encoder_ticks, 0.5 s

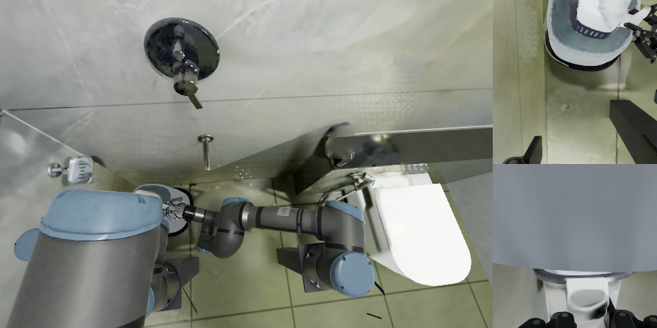R joints -14 -211 -38 84 87 178, 321 380 359, 29 92 26, -95 30 -1, 26. L joints -6 -75 -161 -34 90 83, 155 494 599, 0 0 -100, 1 -100 0, 87. Camera 121 26 1457, 34 -9 -94, -9 -99 6
1888,-357,1619,3003,3037,4073,26,1975,1196,218,1659,3074,2990,87

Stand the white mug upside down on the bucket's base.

1882,-379,1664,2983,3048,4086,0,1975,1196,218,1659,3074,2990,87
